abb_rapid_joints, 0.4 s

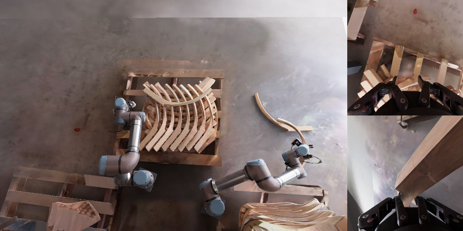R joints 43 -34 64 -153 -87 -76, 732 -883 260, 41 -36 -84, -38 76 -52, 40. L joints 111 -82 105 -112 -89 79, 437 616 390, -1 0 -100, 85 53 -1, 65. Camera -1 -15 2353, 28 13 -95, 35 -94 -3
T_ROB_R: MoveAbsJ [42.7,-34.0,63.9,-152.6,-87.0,-75.7], vmax, fine, tool0;
T_ROB_R: g_MoveTo 39.5;
T_ROB_L: MoveAbsJ [111.0,-82.2,104.5,-112.0,-89.2,79.3], vmax, fine, tool0;
T_ROB_L: g_MoveTo 65.1;

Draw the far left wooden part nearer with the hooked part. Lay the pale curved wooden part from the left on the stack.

T_ROB_R: MoveAbsJ [38.3,-47.6,90.9,-165.6,-84.6,-79.6], vmax, fine, tool0;
T_ROB_R: g_MoveTo 0.0;
T_ROB_L: MoveAbsJ [128.8,-87.1,104.7,-107.3,-89.2,89.0], vmax, fine, tool0;
T_ROB_L: g_MoveTo 64.7;
